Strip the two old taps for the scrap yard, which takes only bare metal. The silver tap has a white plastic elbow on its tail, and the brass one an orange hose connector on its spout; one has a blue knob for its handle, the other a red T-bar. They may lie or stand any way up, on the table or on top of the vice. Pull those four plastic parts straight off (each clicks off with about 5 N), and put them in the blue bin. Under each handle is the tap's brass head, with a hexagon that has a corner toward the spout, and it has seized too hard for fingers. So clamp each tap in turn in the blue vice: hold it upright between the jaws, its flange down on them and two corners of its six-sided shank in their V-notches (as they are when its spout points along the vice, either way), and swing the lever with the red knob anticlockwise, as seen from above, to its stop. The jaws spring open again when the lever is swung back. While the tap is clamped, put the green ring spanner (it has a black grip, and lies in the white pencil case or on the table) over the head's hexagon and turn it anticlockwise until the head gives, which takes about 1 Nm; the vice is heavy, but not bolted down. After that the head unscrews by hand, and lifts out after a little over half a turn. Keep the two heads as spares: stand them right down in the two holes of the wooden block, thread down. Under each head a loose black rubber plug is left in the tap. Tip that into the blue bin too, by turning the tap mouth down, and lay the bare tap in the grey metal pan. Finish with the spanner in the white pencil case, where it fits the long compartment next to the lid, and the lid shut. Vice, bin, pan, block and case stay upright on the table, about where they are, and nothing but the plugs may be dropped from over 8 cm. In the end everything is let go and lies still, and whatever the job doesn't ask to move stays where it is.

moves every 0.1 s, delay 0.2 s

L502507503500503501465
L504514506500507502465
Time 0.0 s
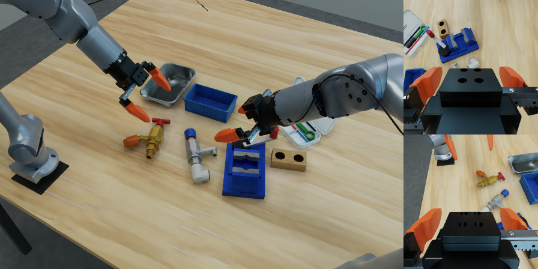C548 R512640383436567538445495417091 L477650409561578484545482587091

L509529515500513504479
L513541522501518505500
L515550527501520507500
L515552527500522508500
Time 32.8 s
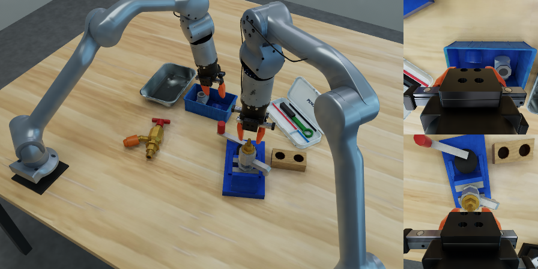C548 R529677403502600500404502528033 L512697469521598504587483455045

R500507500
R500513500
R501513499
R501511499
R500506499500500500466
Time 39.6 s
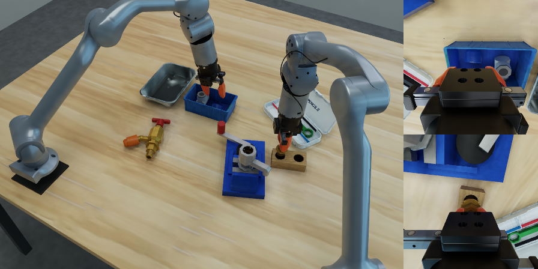C548 R555701419500600502499502400020 L512697469521598504587483455045

R499505500
R500504500
R500504500
R500504500
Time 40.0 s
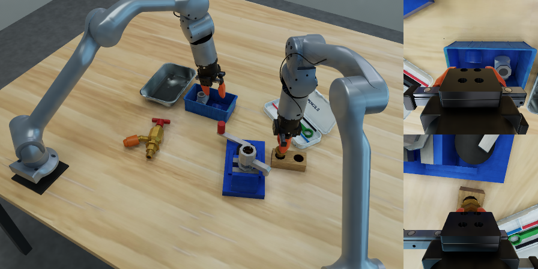C548 R555703420500600502499502400020 L512697469521598504587483455045

R500505499
R500505499
R500505499
R500503500
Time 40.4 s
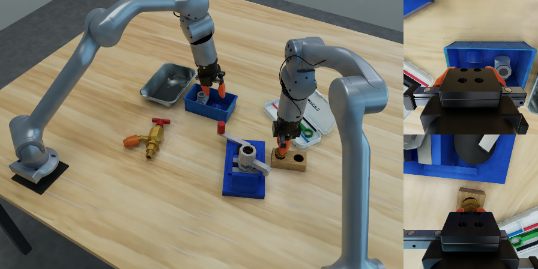C548 R555705420500600502499502400020 L512697469521598504587483455045

R500503500
R500504500
R500505499
R500504500
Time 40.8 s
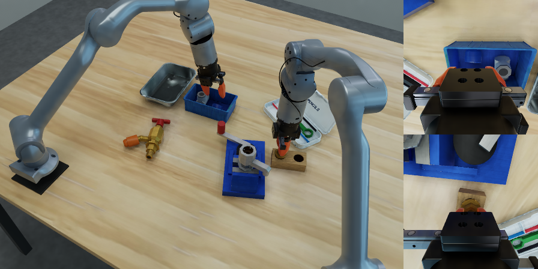C548 R555706420500600502499502400020 L512697469521598504587483455045

R500502500
hold
hold
hold
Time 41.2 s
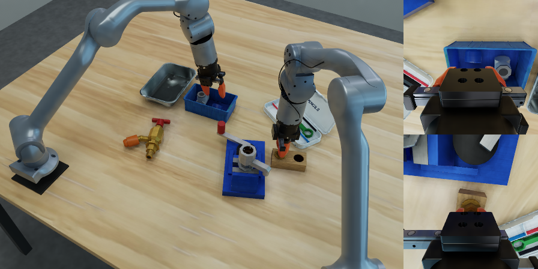C548 R555707420500600502499502400020 L512697469521598504587483455045

R500500500500500500514 L493496495498497498509
R500500500500500500513 L486491489496493496509
R500500500500500500510 L478484481493486491505
L474480473490480487500
L473479470489478487500
L478481469489478486500
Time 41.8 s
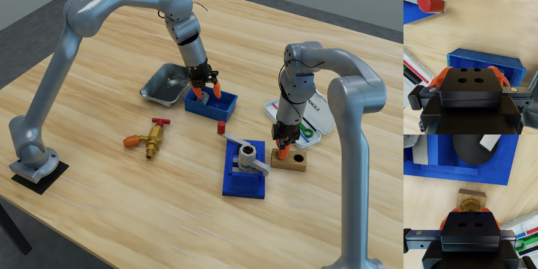C548 R555708420500600502499502400032 L506693463531595500591470471053

L482484470490478486500
L484486470490479486500
L489487469489479486500
L491488470489479486500
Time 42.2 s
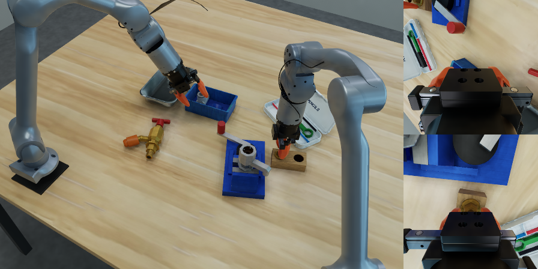C548 R555708420500600502499502400032 L497686451551586499586449510054

L493490470490479486500
L495492470489479486500
L498493470489480486500
L500494471489480487500
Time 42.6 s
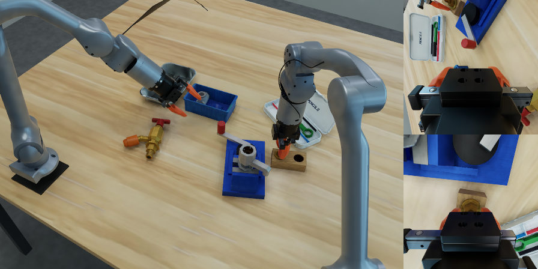C548 R555708420500600502499502400032 L495681439568573506563438546054

L502496469489480487500
L505497469490480487500
R500494500 L507499468490481487500
R500487500 L509501469489481487500
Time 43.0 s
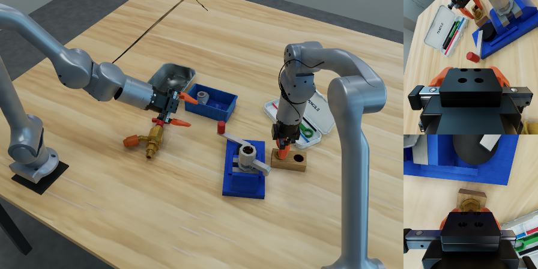C548 R555708420500600502499502400032 L495678429578559521527438573054

R499473501 L512503469489480487500
R498463502 L514503470490480487500
R476466508503507501500 L518504469490481487500
R455474511505513503500 L520505471490480487500
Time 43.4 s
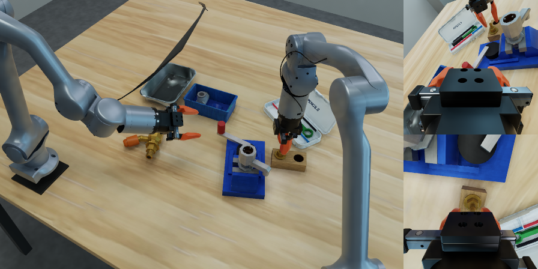C548 R555700419500600501499501400032 L499678419579547539487450586054

R443483511505513503468 L523507472490480487500
R441489512505515503468 L525507473490480487500
R440497511505514503483 L527508476490481488500
R440501511506514503500 L529508477491482489500
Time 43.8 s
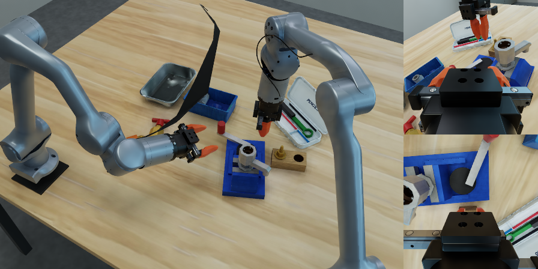C548 R537690424497600508478507403009 L507679409572539558450471582054

R449506509505512502500 L530510481492483490500
R458509507503509502500 L532511483493485490500
R473508505502506502500 L525509489495489493500
R484506502502503501500 L518507493497494496500
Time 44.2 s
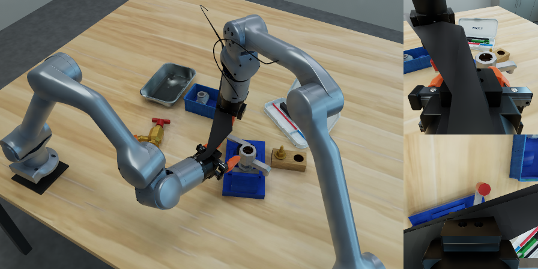C548 R515690428496599516457512410000 L519683401560537571426493567054

R493503500 L509504498499497498500
R497502499 L502502500
hold
hold
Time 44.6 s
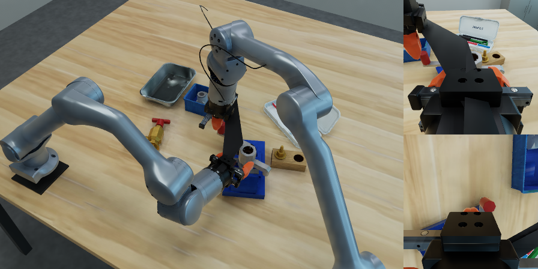C548 R509692429495598518453514413000 L525685398556536574420499561054

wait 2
L504502505
L508504510
R500508500 L510508517
R500516500 L512509518
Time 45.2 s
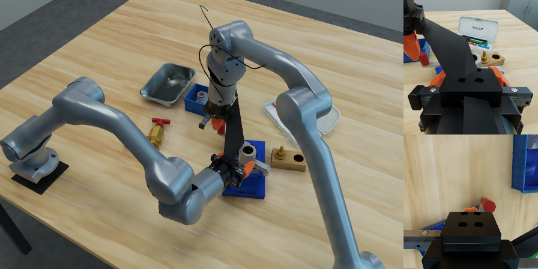C548 R509693429495598518453514413000 L526685399556536574421499561054

R501521501 L508507515
R502522504 L505505509
R505514511 L502503504500500501460
R508505517 L501502501500500501460
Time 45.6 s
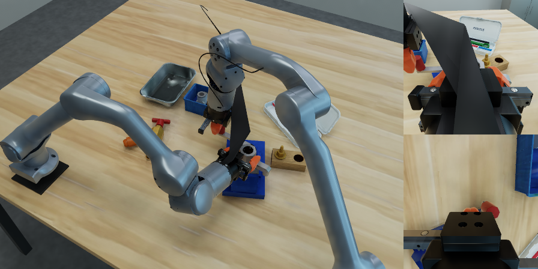C548 R509699430495598519453514413000 L530688405556536575420499560054

R509500520 L500501500500500500461
R512500522 L500501500499500500461
R521500524 L500501500499500500461
R525500526
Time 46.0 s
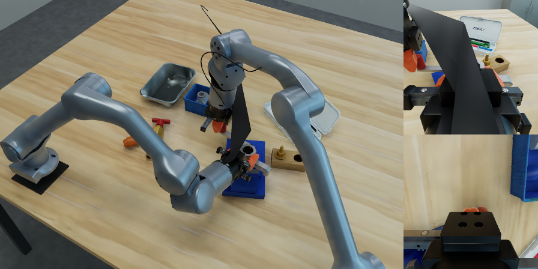C548 R511701436495598518454513412000 L531688406556536575420499560040

R532500523
R535501519
R538501513
R539500508
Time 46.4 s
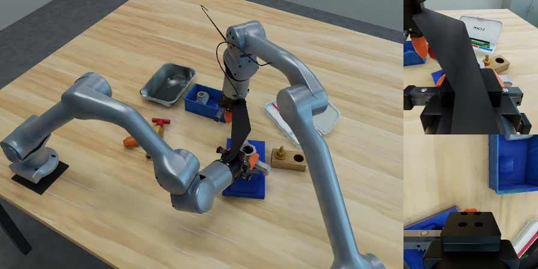C548 R521701445495598518454514412000 L531688406556536575420499560040

R539499501
R539500497
R536500488 L500494502
R533499481 L500487505
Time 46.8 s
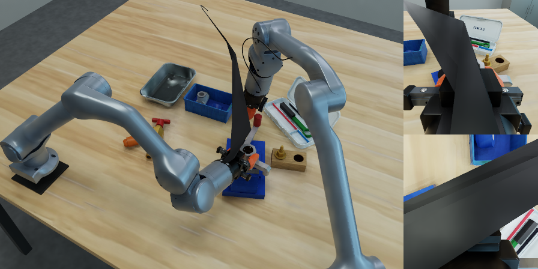C548 R536701448495598518454514412000 L531688406556536575420500560040

R522498482 L500470508
R513499487 L500458509
R504495494 L488463519492495491490
R501490499 L475474530485492485490
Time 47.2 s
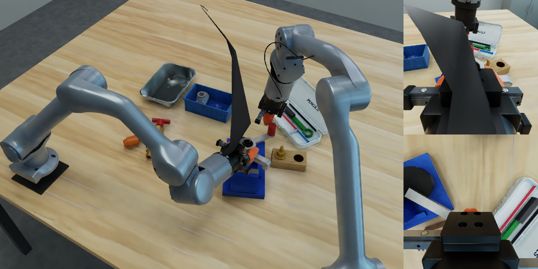C548 R547701442495598518453514413000 L530681408556537574420498561040

R498483503 L472482538484491484490
R497479504 L475486540483490483490
R497484504 L478493541482489483490
R497490503 L481496542482489483490
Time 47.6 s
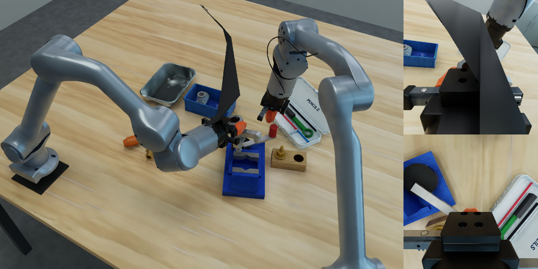C548 R548696441495598518453514413000 L521673419556541572417527549040

R498496501 L484500543483490483490
L486502544483490483490
L488507545482489484490
L491509545482489483490
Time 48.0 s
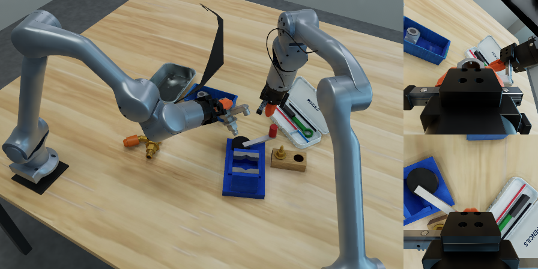C548 R547692442495598518453514413000 L514674436557547568422558525040

L494513546483489483490
L496516547483489484490
L499521548483489484490
L502525548483489484490
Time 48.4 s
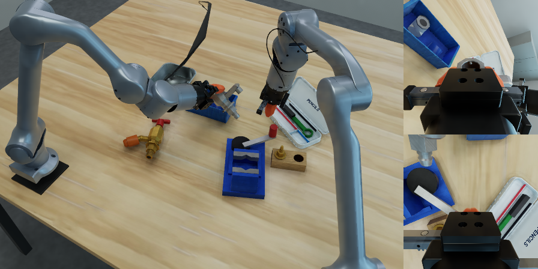C548 R547692442495598518453514413000 L512680453560550562438579495040

L504526542485491487490
L507525536488492490490
L505515521487495491490
L502504509485498490490
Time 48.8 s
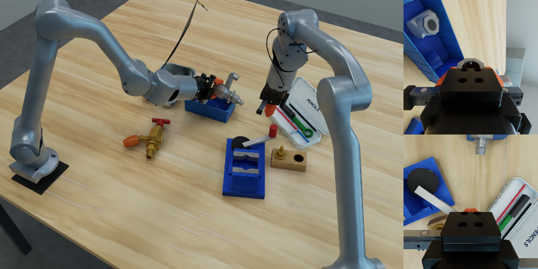C548 R547692442495598518453514413000 L514691470563552558459585468040

L500497504485499490490
L500495504485499490490
L500495504485500490490
L499496504485500490490
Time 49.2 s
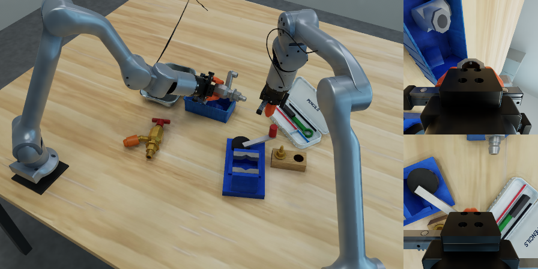C548 R547692442495598518453514413000 L515694472569555546471580447040

L499496504485500490490
L499496504485501490490
L499496505485502490490
L498498505486502491490
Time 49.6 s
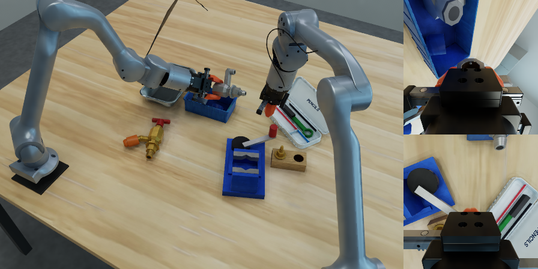C548 R547692442495598518453514413000 L515694471578554531481568429040

L499498505486502490490
L499498505485503490490
L498499505486504490490
L498498506487504490490
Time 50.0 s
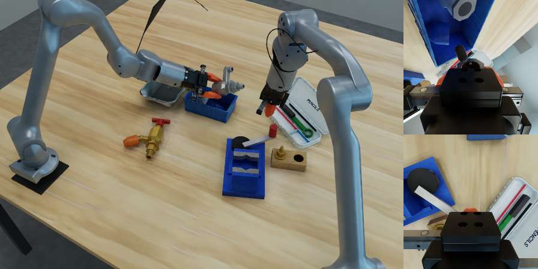C548 R547692442495598518453514413000 L515693471587547515486552416040

L498500505487505491490
L499499505488505490490
L499499505491502493490
L499501505495501497490
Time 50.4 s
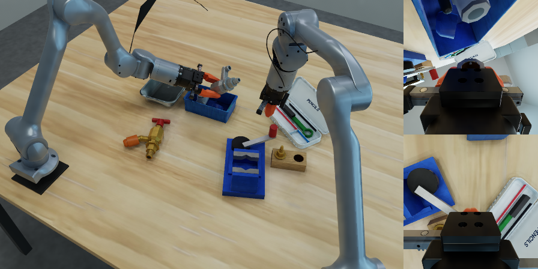C548 R547692442495598518453514413000 L515693471594535498485535408040

L500498503
L500498504
L501497503
L501497502
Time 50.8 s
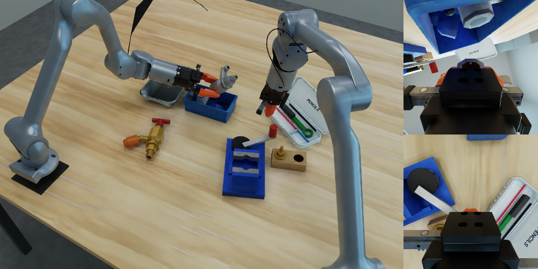C548 R547692442495598518453514413000 L514693471595530493484529406040

L500498502
L500498502
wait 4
L494498505499497502490
L488496510499495505490
L475494520499490512490
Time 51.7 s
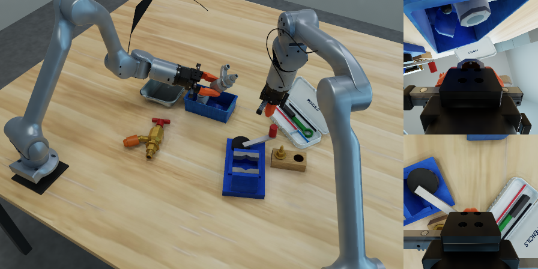C548 R547692442495598518453514413000 L514693472595530494485529406040

L465493528499486517490
L461491531500486518490
L460495531500487519490
L460499532500488520490
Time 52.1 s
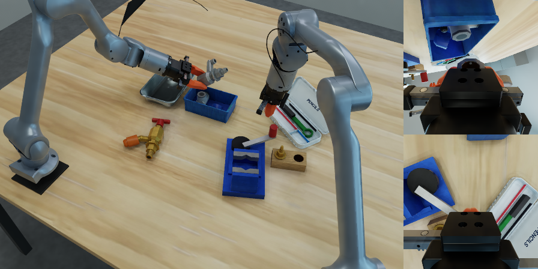C548 R547692442495598518453514413000 L502692481586550508495524403040

L459502533500489522490
L459506533499490523490
L460510533498491523490
L464516529498494521490
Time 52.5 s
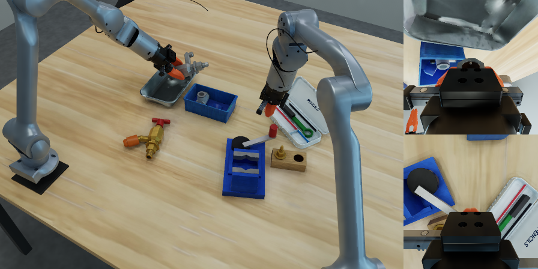C548 R547692442495598518453514413000 L483694494562576520504523403040

L468519526498495519490
L482525515498497511490
L496528505
L498525499
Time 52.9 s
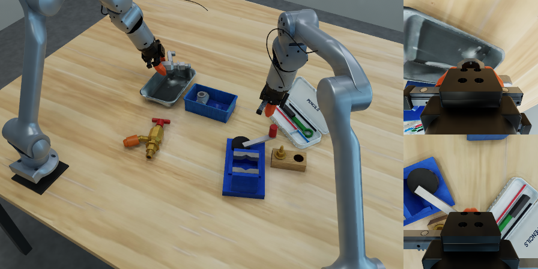C548 R547692442495598518453514413000 L469700505535591523507522403040

L498520499
L499514499
L500511498
L500506499500500500514
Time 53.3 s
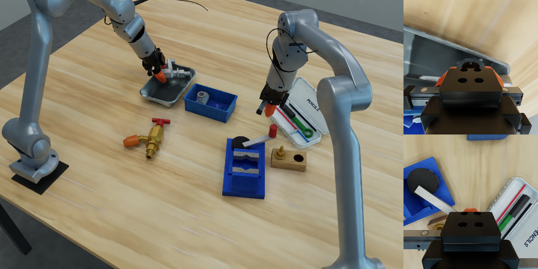C548 R547692442495598518453514413000 L468709506534591523507522403040

L500504498500500501509
L499503498499500501506
L500503498
L500503498
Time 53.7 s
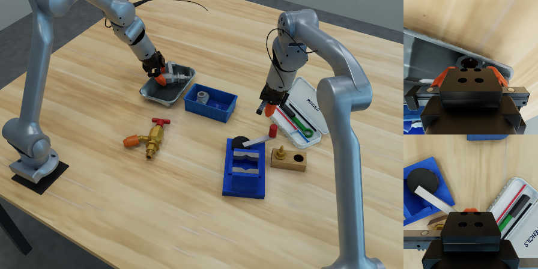C548 R547692442495598518453514413000 L468711506534591523507522403049

L500502499
hold
hold
hold
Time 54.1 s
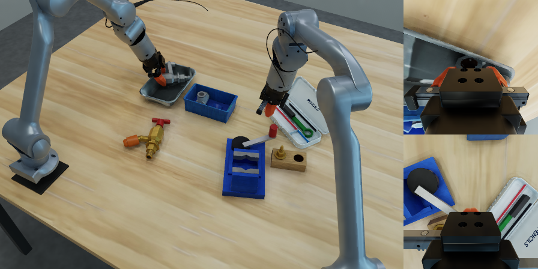C548 R547692442495598518453514413000 L468711506534591522507521403048

hold
L498495498
L496489497
L493476495
L490467493501501500500
L498476482500514500500
L507488471499525501500
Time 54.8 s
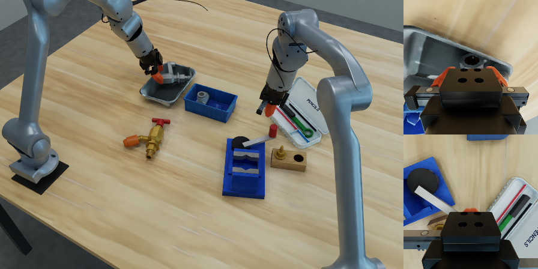C548 R547692442495598518453514413000 L466705503533592521506521402048

L508496468498527502508
L509498467498528502508
L507500467498528502500
L506500466498528502500
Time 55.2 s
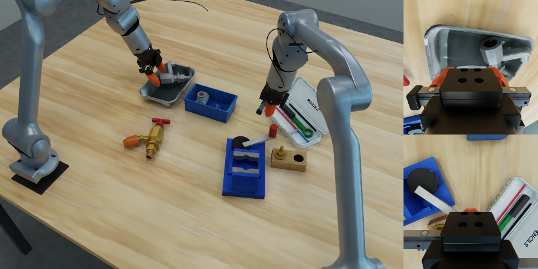C548 R547692442495598518453514413000 L467700491536593507470518406053

L504500466497528503500
L504501466497529503500
L503502467498529502500
L502502467498528502500
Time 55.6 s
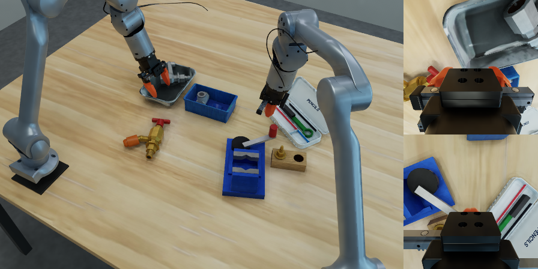C548 R547692442495598518453514413000 L469700477531594488433513427056

L500502467498528502500
L499502467497528503500
L498502467497528503500
L497503468498529502500
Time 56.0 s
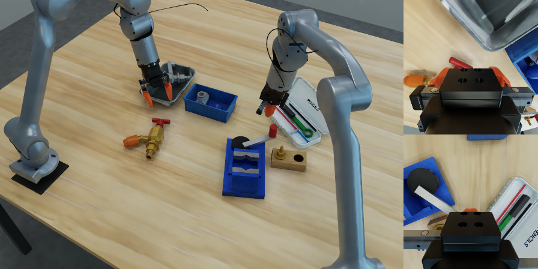C548 R547692442495598518453514413000 L469701463520594473408509462056

L495504470498527502500
L495504472499525503500
L497504481499518502500
L499503488499511501500
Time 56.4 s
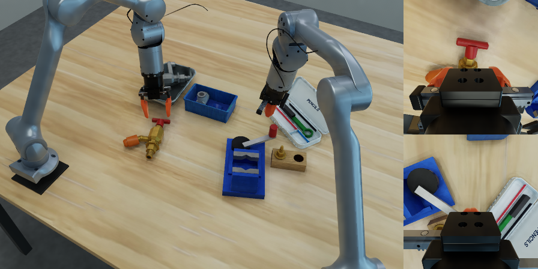C548 R547692442495598518453514413000 L467702450503594465400505503056

L499502495500505501500
hold
hold
hold
